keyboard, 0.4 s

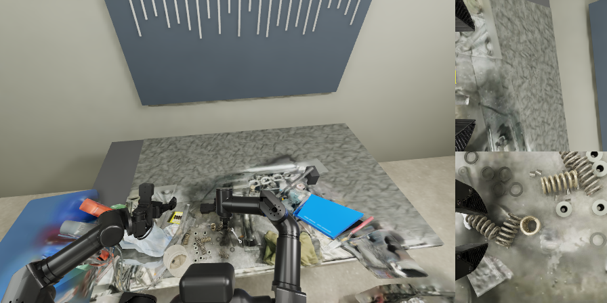R -34 1158 554, 0 100 0, -1 0 100, 37. L -322 850 542, 5 58 81, 100 3 -9, 105. Camera 1214, -1 71 70, 100 2 0

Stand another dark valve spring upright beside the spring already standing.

R> d3 r1 s1 q17 l1
